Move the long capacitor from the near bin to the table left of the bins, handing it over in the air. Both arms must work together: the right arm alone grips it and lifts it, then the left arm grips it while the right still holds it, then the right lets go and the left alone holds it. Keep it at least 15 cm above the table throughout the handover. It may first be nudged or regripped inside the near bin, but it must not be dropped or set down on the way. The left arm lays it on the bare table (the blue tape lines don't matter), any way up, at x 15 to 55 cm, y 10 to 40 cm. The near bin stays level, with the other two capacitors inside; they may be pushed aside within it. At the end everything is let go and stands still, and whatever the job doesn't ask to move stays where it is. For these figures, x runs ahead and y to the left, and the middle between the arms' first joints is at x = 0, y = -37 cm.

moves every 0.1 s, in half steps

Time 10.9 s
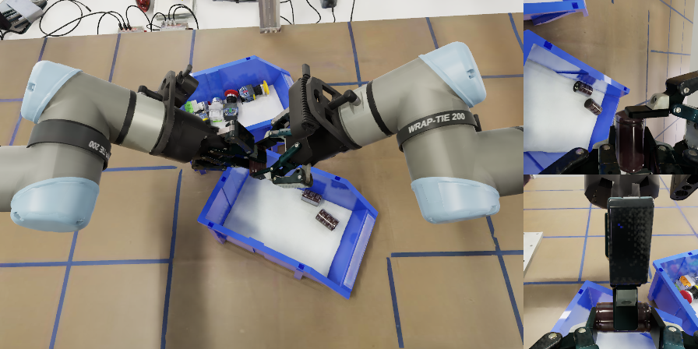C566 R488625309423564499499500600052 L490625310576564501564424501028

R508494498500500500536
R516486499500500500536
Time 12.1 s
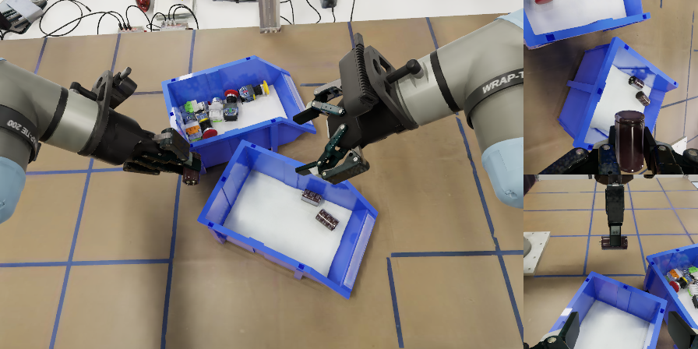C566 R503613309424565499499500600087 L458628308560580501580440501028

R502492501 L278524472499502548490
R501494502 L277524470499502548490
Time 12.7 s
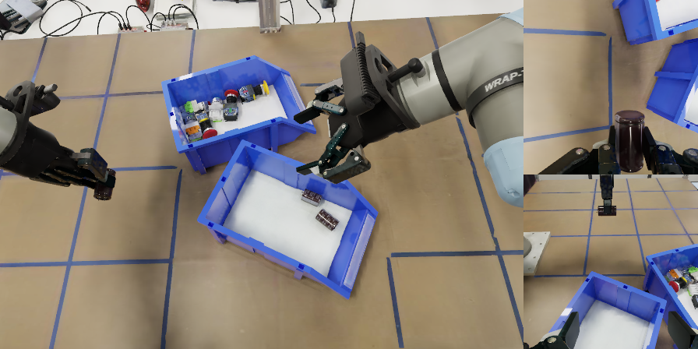C566 R503613309424565499499500600087 L417632303533595501595467501028

R500496500 L277540470497500549490
L280548471499500546490
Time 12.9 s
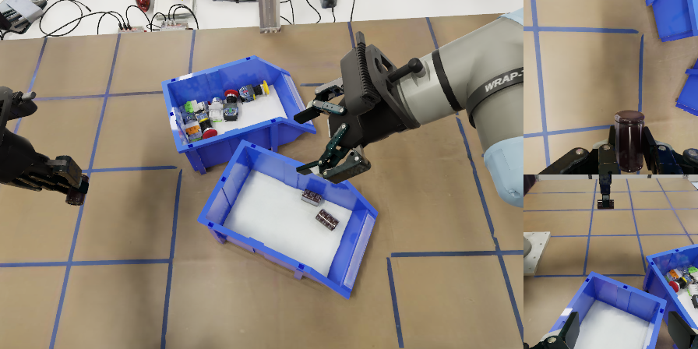C566 R503613309424565499499500600087 L404635302523597500597477501028

L286564471500500544490
L292580472499500540490
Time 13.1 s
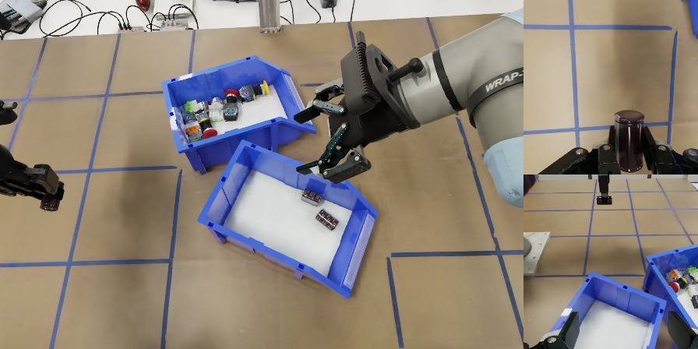C566 R503613309424565499499500600087 L391638300513599501599487501028

L311608472499500532490
L326632472499500525490
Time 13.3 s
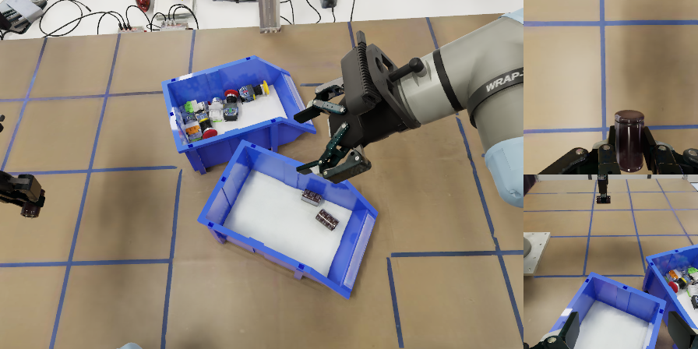C566 R503613309424565499499500600087 L379644299506600500600494501028

L352656476499500517490
L373676478499500511490
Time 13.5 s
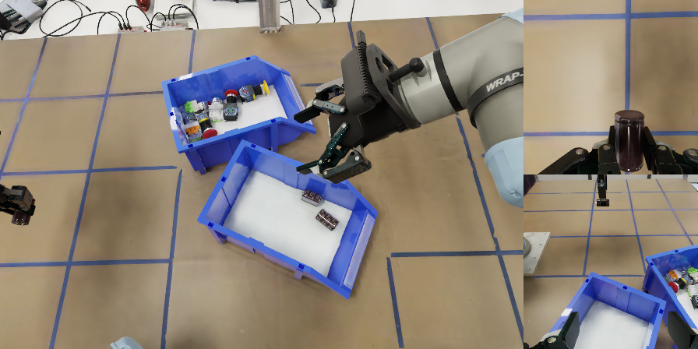C566 R503613309424565499499500600087 L369653297502600500600498501028

L401674480
L420668483
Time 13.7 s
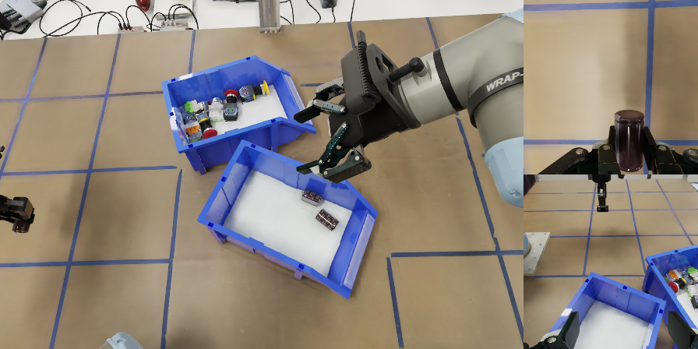C566 R503612309424565499499500600087 L363663296500600500600500501028

L447652488
L466636491
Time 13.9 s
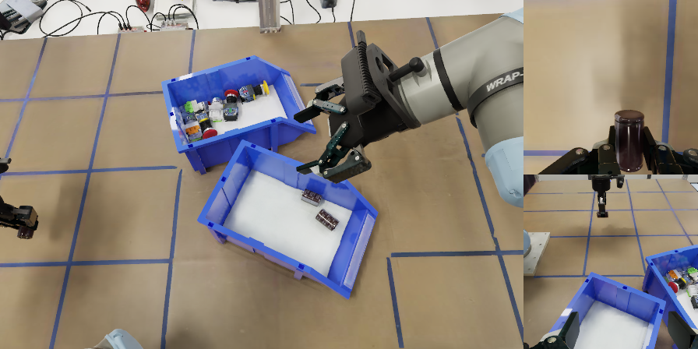C566 R503612309424565499499500600087 L359673296500600500600500502028

L481610493
L493586496
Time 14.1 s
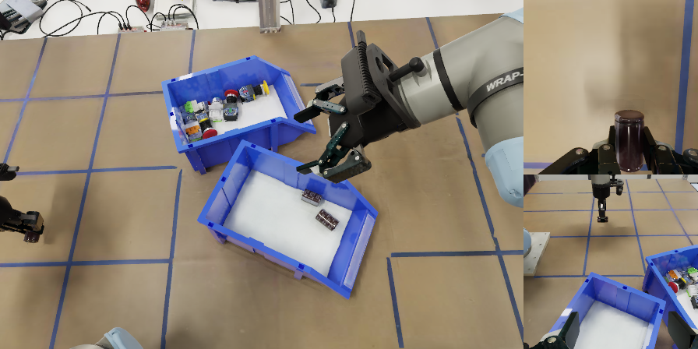C566 R503612309424565499499500600087 L357680295500600500600500502028

L497564497
L499548498
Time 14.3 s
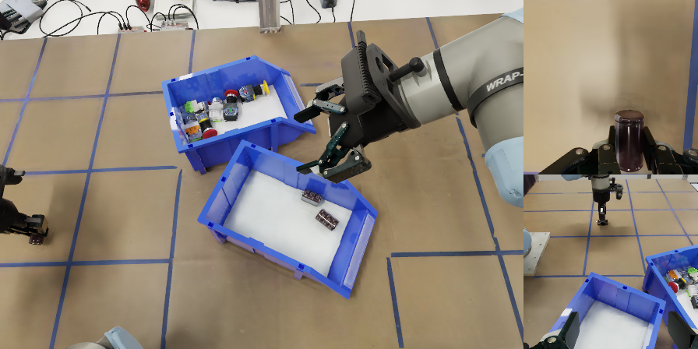C566 R503612309424565499499500600087 L357684295500600500600500502028

L499532498
L499522498
